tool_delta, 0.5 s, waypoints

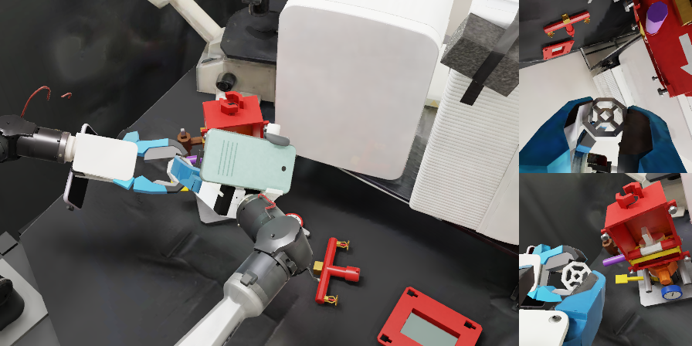R -103 809 659, -40 41 82, 87 46 19, 67. L -139 865 703, 97 22 -3, 12 -40 91, 36. Camera 1119, 0 78 63, 100 0 0

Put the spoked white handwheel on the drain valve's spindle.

R514496497497497469501 L516510467508520539464
